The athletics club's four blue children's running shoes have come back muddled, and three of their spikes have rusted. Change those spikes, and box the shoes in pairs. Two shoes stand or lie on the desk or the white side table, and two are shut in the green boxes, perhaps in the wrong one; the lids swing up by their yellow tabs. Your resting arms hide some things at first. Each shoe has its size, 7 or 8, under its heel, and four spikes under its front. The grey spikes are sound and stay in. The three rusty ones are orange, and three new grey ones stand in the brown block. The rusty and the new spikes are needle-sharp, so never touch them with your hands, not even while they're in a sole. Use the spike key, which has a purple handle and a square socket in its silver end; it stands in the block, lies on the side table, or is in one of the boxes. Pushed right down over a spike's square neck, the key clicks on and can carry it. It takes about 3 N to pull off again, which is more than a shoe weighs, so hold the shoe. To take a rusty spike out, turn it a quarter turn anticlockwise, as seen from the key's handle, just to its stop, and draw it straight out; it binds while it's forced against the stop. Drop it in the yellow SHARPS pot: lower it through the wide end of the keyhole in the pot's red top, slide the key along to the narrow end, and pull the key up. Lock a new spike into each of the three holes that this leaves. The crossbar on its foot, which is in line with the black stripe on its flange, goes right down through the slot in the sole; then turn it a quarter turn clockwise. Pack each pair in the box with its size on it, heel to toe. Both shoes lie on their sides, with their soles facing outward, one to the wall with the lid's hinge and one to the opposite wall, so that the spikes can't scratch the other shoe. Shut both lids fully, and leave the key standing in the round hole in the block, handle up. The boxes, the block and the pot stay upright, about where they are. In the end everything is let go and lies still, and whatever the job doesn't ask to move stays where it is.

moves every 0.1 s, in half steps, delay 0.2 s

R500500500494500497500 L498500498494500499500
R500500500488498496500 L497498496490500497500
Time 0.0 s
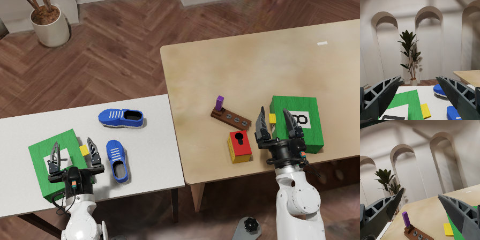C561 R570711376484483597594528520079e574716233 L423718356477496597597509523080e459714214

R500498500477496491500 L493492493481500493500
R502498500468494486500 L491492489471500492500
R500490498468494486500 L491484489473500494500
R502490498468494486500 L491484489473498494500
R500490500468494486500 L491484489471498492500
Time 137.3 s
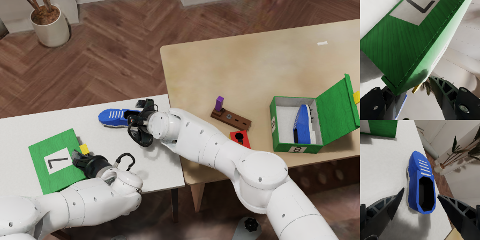C561 R460756393448571548512450586064e547679309 L419748359434542562440420491044e417666281

R504504499498500498460
R504504499498500498460
R504504501500502500460
R504504501
R502504498
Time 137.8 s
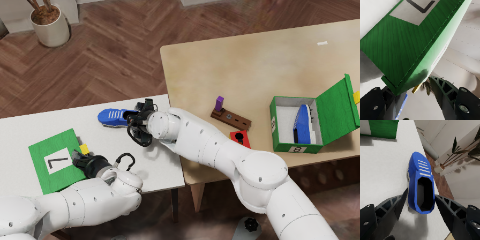C561 R459756393448570548512450586058e547679309 L419748359434542562440420491044e417666281

R504504499
R504504499
R502504498
R502504500
R502504500
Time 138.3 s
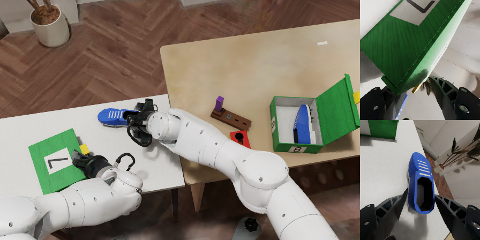C561 R459755393448570549513450586058e547679309 L419748359434542562440420491044e417666281

R502504498
R502504498
R504504499
R504504499
R502504498
R502504498
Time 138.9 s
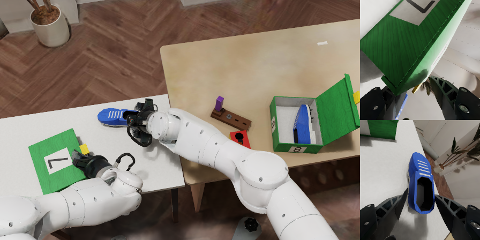C561 R459755393448570549513450586057e547679309 L419748359434542562440420491044e417666281

R502504498
R504498499
R504490499
R502478500
R500466502
R497448506502498500460
R495436507502498502460
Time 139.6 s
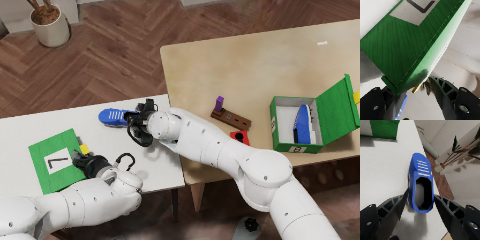C561 R461754392449572548512451586050e550677310 L419748359434542562440420491044e417666281

R491422509503500504460
R489418507504500503460
R489442507504498503460
R489466507
R494484503
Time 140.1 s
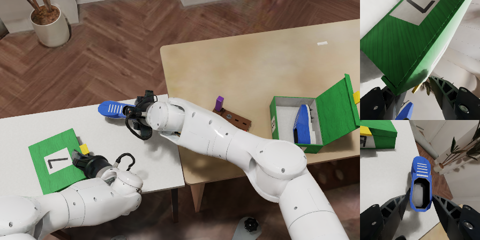C561 R461741392450572548512451586047e556673313 L419748359434542562440420491044e417666281

R494486503
R492486503
R491486505
R494488503
R496492501
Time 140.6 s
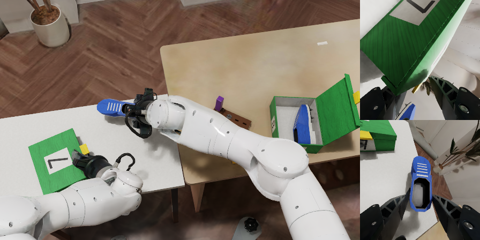C561 R461740392449572548512451586047e556673314 L419748359434542562440420491044e417666281

R496496499
hold
hold
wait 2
R502492498497498504490 L511492491500500500532
R504484497495496507490 L521486481500500500532
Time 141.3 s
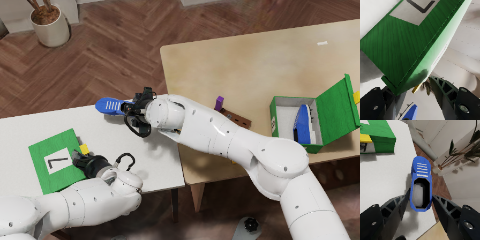C561 R460739392449571548512450586047e557672314 L419748359434542562440420491044e417665281

R512470498494492513490 L536476471498502502519
R515460494492488517490 L545464466497504504500
R519456494489488519490 L546458486498516514500
R517456494489488521490 L536432519500532530500e598382594
R517456494491488521490 L530430532499534534500e585412560
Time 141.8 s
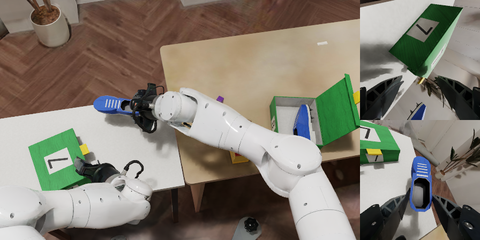C561 R461731390436567538510458590047e564671315 L428745350435542563442419495075e423658288

R519458494491488519490 L531446522496530530500
R517456494489488519490 L532450520496530530500
R517456494489488519490 L530452518496530530500e579446527
R519456496491490519490 L532450516496530530500e578450520
R521458497489490521490 L532450516496530530500
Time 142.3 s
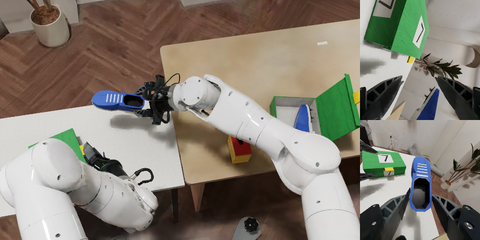C561 R464719387421556524505468594047e572670315 L436731356445528579467406510075e443639301

R519458494489488521490 L532452516496528530500
R519460496489488519490 L530454516496526528500e564460504
R519460494489488519490 L532454516496528528500e570458501
R517458496489490519490 L532452516496530530500
R515456494489488521490 L530454514496528530500
